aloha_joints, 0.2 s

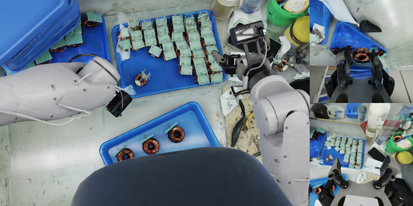R joints -88 -80 92 -127 -77 -4 63, 461 -234 221, 82 13 -56, 17 -99 1, 121. L joints -16 -72 44 -93 52 -42 -43, 437 177 102, 26 25 -93, -70 72 -1, 54. Camera 187 4 1034, 18 -2 -98, -11 -99 0
[-0.279, -1.257, 0.771, -1.621, 0.913, -0.726, -0.751, 0.45, -1.544, -1.391, 1.602, -2.211, -1.352, -0.065, 1.098, 1.00]

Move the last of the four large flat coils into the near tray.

[-0.264, -1.306, 0.738, -1.758, 0.631, -0.554, -1.014, 0.11, -1.544, -1.391, 1.602, -2.211, -1.352, -0.065, 1.098, 1.00]
